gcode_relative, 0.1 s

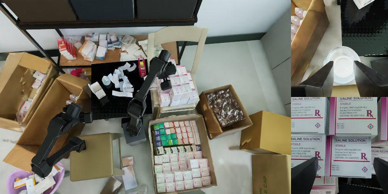R 236 -467 617, -2 -35 -94, -100 5 0, 61. L 144 97 617, 40 -7 -91, -20 -98 -1, 19. Camera -170 -222 1656, 30 -8 -95, -27 -96 0

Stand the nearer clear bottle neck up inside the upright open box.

T1 G91 G1 X0.3 Y0.0 Z-0.5 A0.0 B0.0 C0.0 S60.2
T2 G91 G1 X1.9 Y-1.7 Z2.1 A0.0 B0.0 C0.0 S12.5
